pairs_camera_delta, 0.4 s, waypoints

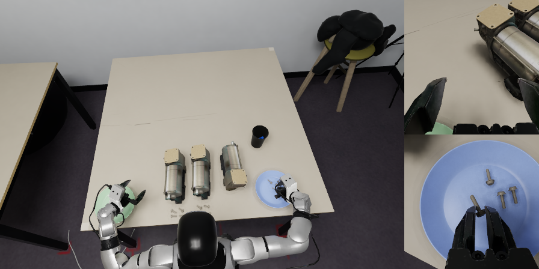R 349 255 1135, -28 -6 96, 88 -41 24, 9. L -282 223 1048, 49 -51 71, 86 42 -30, 81. Camera 1174, -2 -52 -85

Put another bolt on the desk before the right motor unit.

R: position x=-146 y=+46 z=-6 rotation rx=+2.6 ry=-14.3 rz=-17.6 grip=-9 | L: position x=+0 y=+0 z=+0 rotation rx=+0.0 ry=+0.1 rz=-0.1 grip=+1
